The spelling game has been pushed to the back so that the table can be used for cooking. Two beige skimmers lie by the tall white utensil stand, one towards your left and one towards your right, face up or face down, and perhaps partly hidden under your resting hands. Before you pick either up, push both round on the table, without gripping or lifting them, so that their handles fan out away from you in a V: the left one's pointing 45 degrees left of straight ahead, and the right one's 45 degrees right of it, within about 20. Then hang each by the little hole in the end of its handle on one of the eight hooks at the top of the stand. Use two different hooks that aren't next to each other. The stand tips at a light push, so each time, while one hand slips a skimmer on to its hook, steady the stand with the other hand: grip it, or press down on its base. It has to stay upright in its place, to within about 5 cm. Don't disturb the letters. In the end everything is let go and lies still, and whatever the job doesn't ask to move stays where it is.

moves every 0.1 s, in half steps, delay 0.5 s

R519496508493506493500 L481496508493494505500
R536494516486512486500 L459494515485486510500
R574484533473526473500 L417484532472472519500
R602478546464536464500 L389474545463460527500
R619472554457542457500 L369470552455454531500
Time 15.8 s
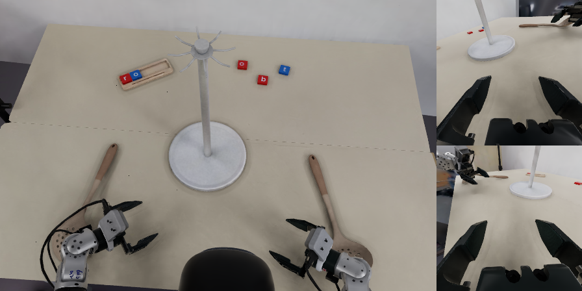C561 R539707307418523552554500584082e566689239 L464710318580532550550509414082e434686251

R623474554454544455500 L363474548451448530500
R618478546457544459500 L374482539453452526500
R613488539457542463500 L383492530455456526500
R585496524469532474500 L415502516468470518500
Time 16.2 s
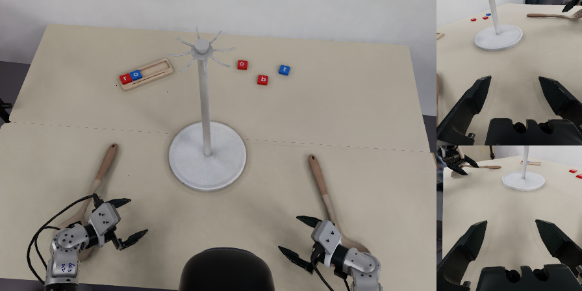C561 R550706312430543556564503577082e571683242 L452708322569549553559504420082e431680255

R564504511476524481500 L440510503475478513500
R534508498487512491500 L467510494487490508500
R520496502495506495500 L482500498495494505500
R512494503 L490498499
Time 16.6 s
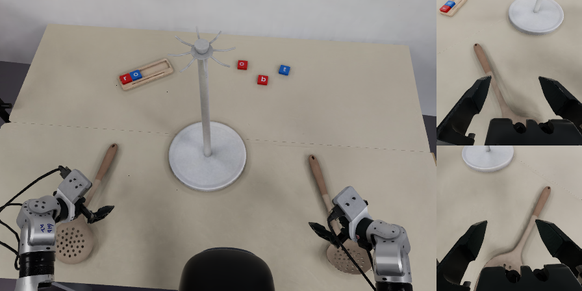C561 R569701321457571556580501560082e578672252 L431702332545572553578498438082e427669266

R511490505 L492496501
R511488505 L494494503
R511488505 L494492503
R507490505 L496494502
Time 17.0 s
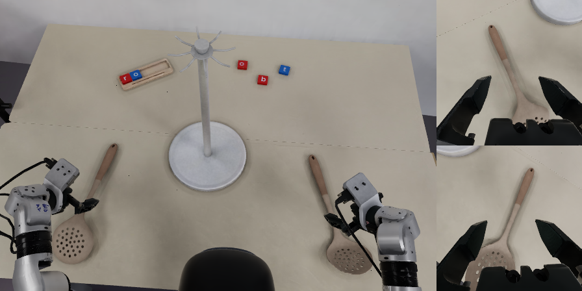C561 R575702322467580550585502553082e578668258 L425704332537579549583496444082e428665272

R504492504 L498498500
R502496502 L498498502
hold
hold
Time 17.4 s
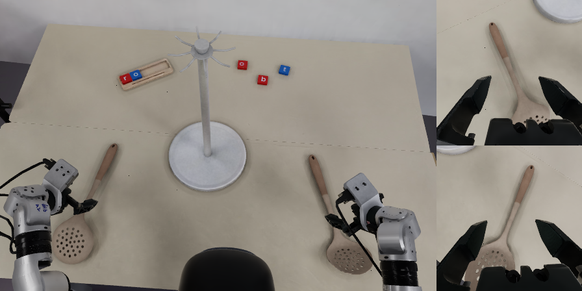C561 R576702322468580550585502553082e578667258 L424704332536580549583496445082e428665272

hold
hold
R497506510504512500500 L502504500504488500500
R492512521506524501500 L502508502508474499500
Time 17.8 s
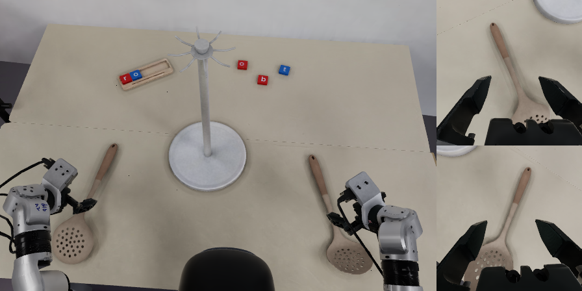C561 R576701323469580551585500552082e578667258 L424703332535579549584496445082e428665272

R483526540511544505500 L509512505515452494500
R478536551515560506500 L513512511521436489500
R473544560517568506500 L514524514521428489500
R479548561514570502500 L508530519521430491500
R496552553510548499500 L490538521514454498500
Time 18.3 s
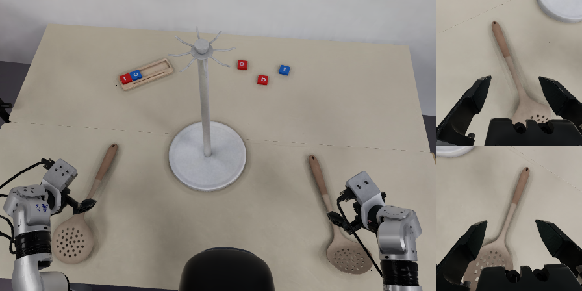C561 R577702324473579555589498547082e577671259 L423705331531580552587498451082e428668270

R506564538504524496500 L478546519506478499500
R535546524501508494500 L450528520502492504500
R535528520 L446518517
R554510512500508498500 L426508507498484502500
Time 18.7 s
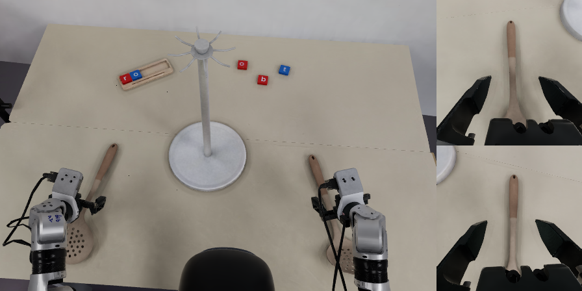C561 R571710335492572569599502510082e569682264 L427711334512572569599496487082e431677267

R563504507500518498500 L413506498498468502500
R570504494500538500500 L404506487498452500500
R584500482502556498500 L392504476498442502500
R583500468500566500500 L395506462498440500500
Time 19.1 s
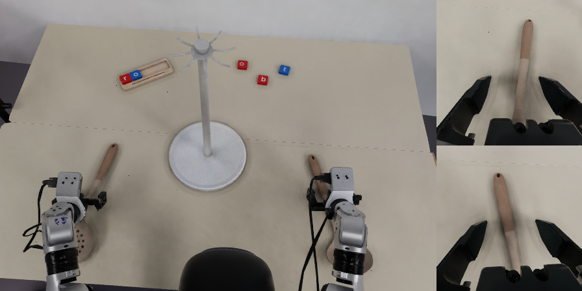C561 R576718339502571570600500497082e563686268 L421716338504570572600496498082e434680269

R580500458500568500500 L398508452496438500500
R572502443500570500500 L402508439496438500500
R569498437500570498500 L409508432496438500500
R539482455500554498500 L418508423496440500500
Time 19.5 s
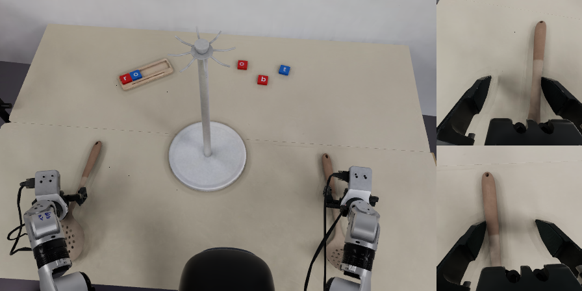C561 R590718338517571568597500476082e564685270 L406715338488569571598496521082e434676273

R521464473500538496500 L426510416494440499500
R486436504503512494500 L476508452489464495481
R470416520505496489500 L523506489485490490481
R465428524505490489500 L542502513487506491483
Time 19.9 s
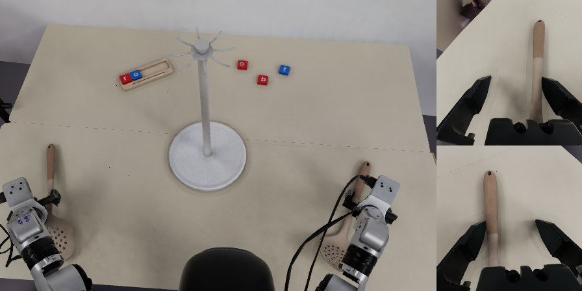C561 R603719329544571555578501437082e560687271 L389715331463569562584496554082e433674274

R468448520503488492500 L537498520491508493492
R476474515501490494500 L522498514496506498500
R482484514502492496500 L511500507
R486488516502494496500 L504500504
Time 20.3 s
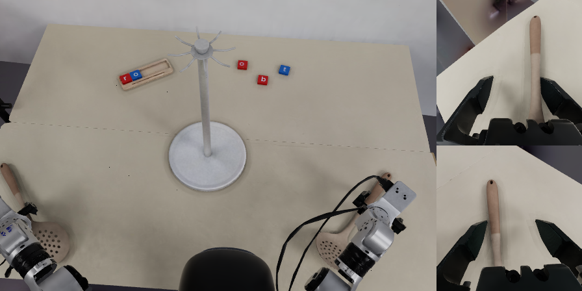C561 R606710326554570548566501425082e557687274 L382716322451573548568497574065e432674273

R484492516500492498500 L504500502
R484494516500492498500 L504500502
R484496514500492496500 L504502502
R487496512502494498500 L504502502
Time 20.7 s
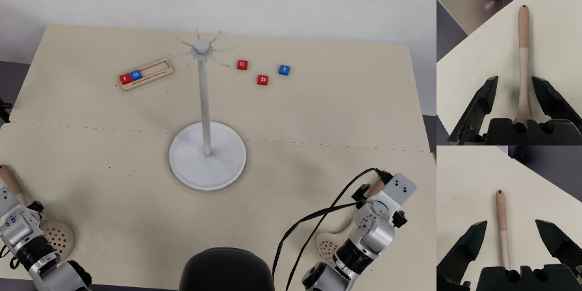C561 R604704326554568549567500426082e556686276 L386716324454575547570497572058e433674275

R493494509
R498498504
hold
hold
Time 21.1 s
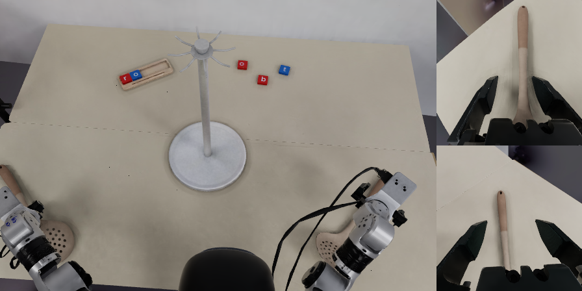C561 R603704327554568550568499427082e556686276 L387715325454575548570497571058e433674275

hold
hold
L502500504498502498500
L507500507498504498500
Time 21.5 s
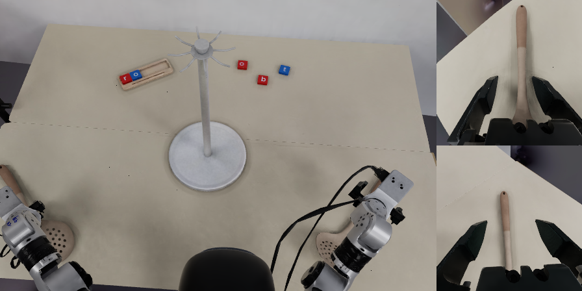C561 R602703328554567551569500428082e556686276 L387716325455575548570498571058e433674275

L509500509496506496495
L507498511498506498495
L505500507498504498460
L498498502498502502460
L496494500500500502460
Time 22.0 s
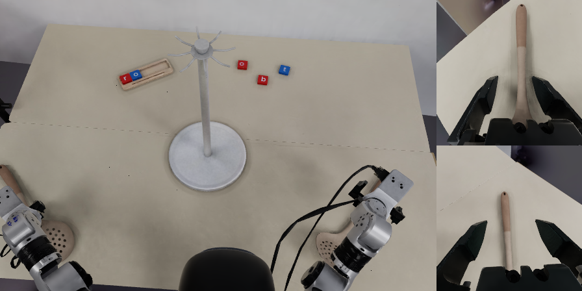C561 R602703328554567551569500428082e556686276 L388716325456576547571498570058e433674275

L496492500500500502479
L496494502502500502483
L496494502502500502483
L496494500502500502483
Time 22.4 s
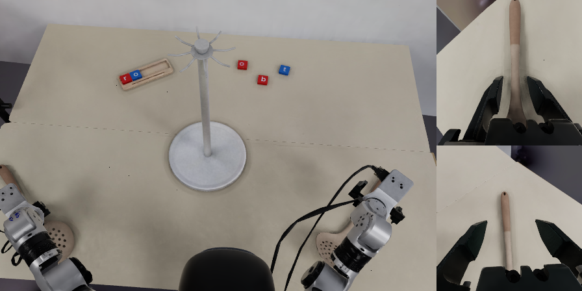C561 R602703328554567551569500428082e556686276 L389717326458578547573497568031e433673276

R482498502500492500494 L500484500504502502490
R466498506502484500494 L506476497508504501490
R429494512506466497480 L524450501518510500490
R398492520510452499483 L541428505530516498490
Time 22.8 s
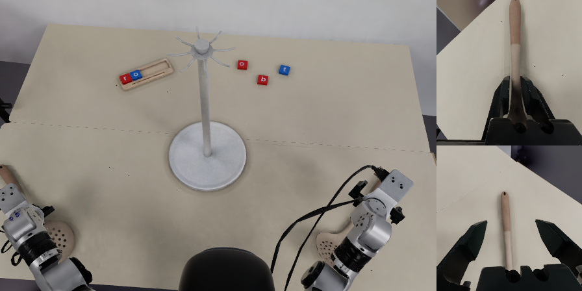C561 R602704328554567551569500428082e556687276 L389716326458578547573498568017e433673276

R378490525510442499475 L568412514542524499490
R374488527512440499483 L585404522552530500490
R370492527512438501476 L610394527562538499490
R366496526512436501484 L620382528570540500490
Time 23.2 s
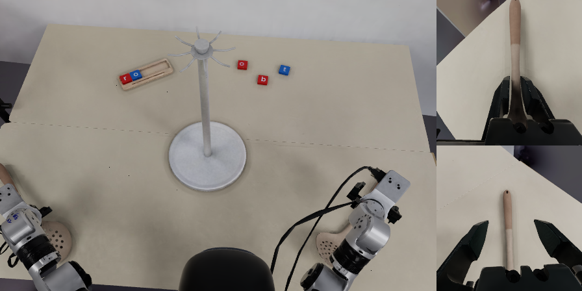C561 R597704328549567556575500434071e555688274 L389713325458575551575497566017e434676273

R366498528512436501480 L628378527575542501490
R366500528512438501487 L632384525575544503490
R371504529512438501485e522494485 L626394523575544505490
R371508529512438501490e525490493 L628406523575544503490e544536465
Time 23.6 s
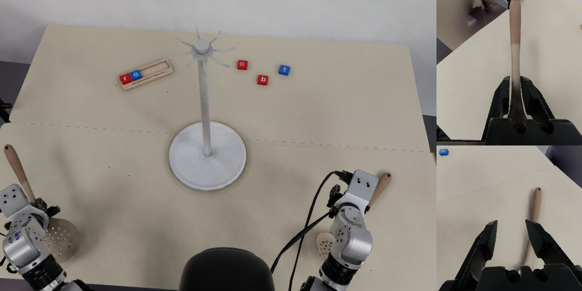C561 R577703333527562573593502463040e554692270 L403699328468558575584480551017e437684267

R373518531512440503491 L630422523575546503490e548532464
R371524529511442505495 L632426523577548501490
R379522532512442503500 L625438519577544501490
R385520536514444500500 L617452516573540503490
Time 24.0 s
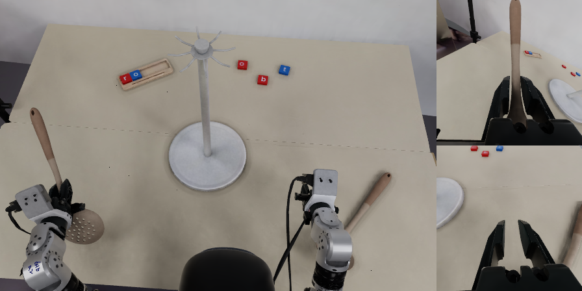C561 R555703338498558582600503501018e555693266 L425680332490520597593466517017e445692263

R397522532512450499500 L619458516573542503490
R409520529510456499500 L623458516573544503490
R434514520506468501492 L615466521563538503490
R457506515506480501492 L608470524555534504490
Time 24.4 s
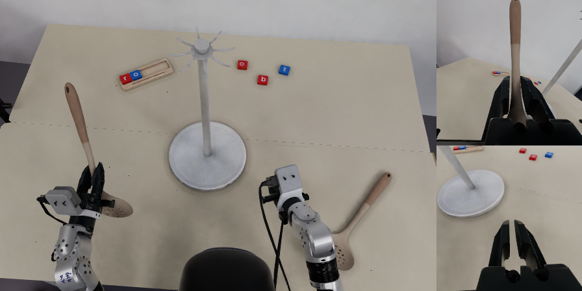C561 R532707342466553578592504538008e556691268 L446667336516476596592468477017e454696260

R481498510504492502500 L577480525532520502490
R491490509 L549490524514510500490
R497488508 L526500513
R497486508 L519498506
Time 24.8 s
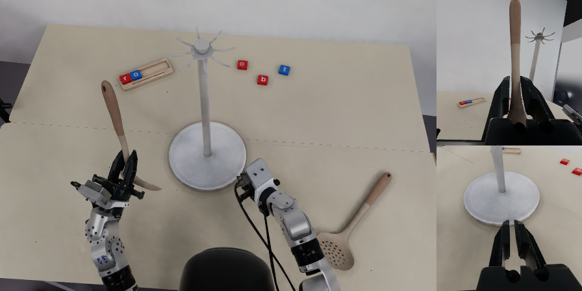C561 R515712347445549568578501563001e554689274 L465660340536439571583486445017e463697266

R497486508 L514496500
R497486508 L514496498
R501488508 L514496498
R501490506 L514494498
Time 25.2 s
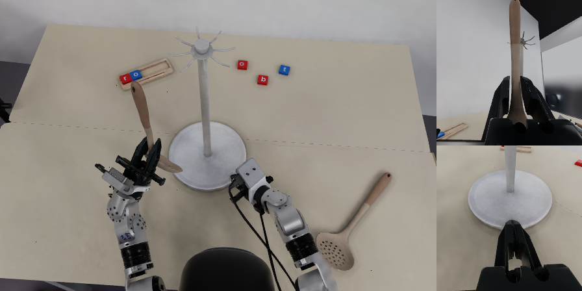C561 R513713347443550565575500566000e553689276 L474657344542431559579495438017e466694273

R500494504 L510494499
L506496499
hold
hold
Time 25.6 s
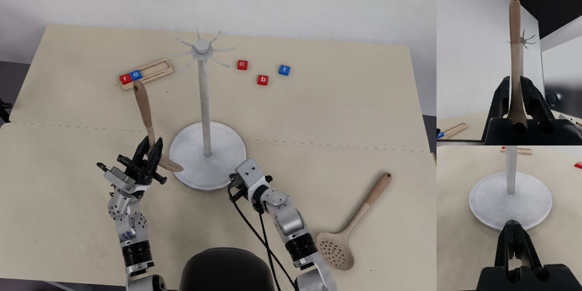C561 R513712348443548566576500566000e552689276 L474657344542431559578495438017e467694274

hold
hold
R500508500 L510498501498500500490
R500516500 L521498504496500502490
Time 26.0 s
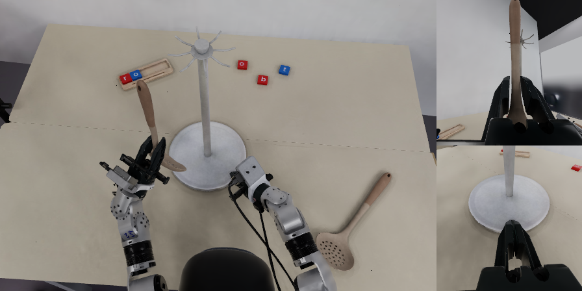C561 R513712348443548567576500565000e552688276 L476657344543431558577495437017e467694274

R500528502 L541496505493500507490
R500538500 L553496508491498509490
R500542498 L550496510493498509490
R502542496 L540500515495498507490
R501538494 L524502513
R505542489494500497500 L515504510
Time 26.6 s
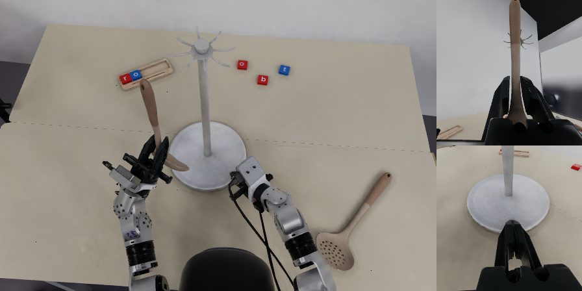C561 R513713349443547567576500565000e551689276 L479656344543432559578495437017e469694274

R506540485489500495500 L505506505
R506538483487500495500 L502504504
R508538483487502493500
R508538483487502493500
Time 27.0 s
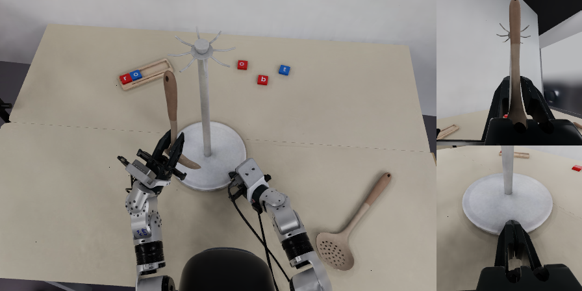C561 R512715351441543569576498565000e550689276 L486655346546435561578496438017e471693274

R508538483487502493500
R508538481485500496500
R508538481485500496500
R508538481485500496500
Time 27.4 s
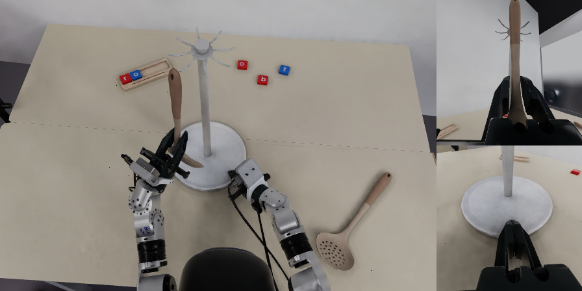C561 R512715351441541569575498566000e549689276 L487656347546436561578496438017e471693275

R508538483487502493500 L502500504
R508538483487502493500 L507502507
R508538483487502493500 L509504511
R506538481485500496500 L510506513
R508538481485500496500 L507506509
R508538481485500496500 L507508511
R508538483487502493500 L510508513
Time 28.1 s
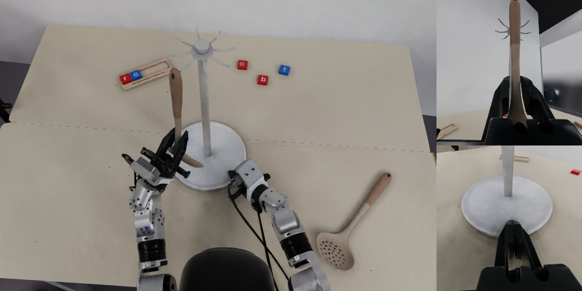C561 R512715351441541569575498566000e549689276 L487656347546436561578496438017e472693275

R508538483487502493500 L507508511
R508538483487502493500 L507510511
R508538481485500496500 L510510513
R508538481487500495500 L505506511
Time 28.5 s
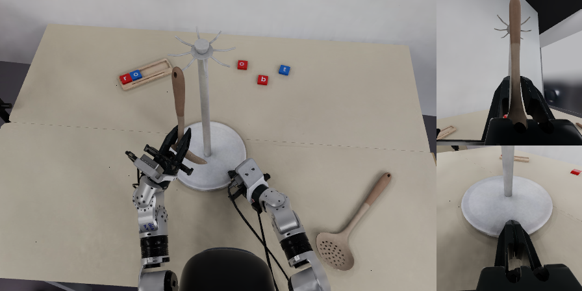C561 R512715351441541569575498566000e549689276 L489656349545435561578497438017e472692277

R508538481487500495500 L503504510
R508538483487502493500 L503506508
R508538483487502493500 L501502506
R508538483485502494500
